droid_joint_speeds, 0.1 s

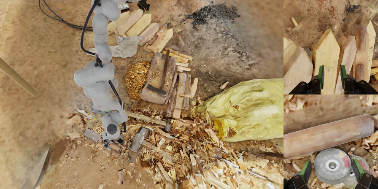R joints -69 4 -7 -166 -2 167 57, 74 -512 10, -4 3 -100, -76 65 5, 88. L joints 20 6 34 -114 -20 131 10, 405 674 282, 29 7 -95, 81 -56 21, 37. Camera 260 -875 1524, 3 45 -89, 100 -7 0

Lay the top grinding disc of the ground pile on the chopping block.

[0.01, -0.01, 0.00, 0.00, 0.00, 0.00, 0.01, 0.00, 0.00, 0.00, 0.00, 0.00, 0.00, 0.00, 0.00, 0.58]
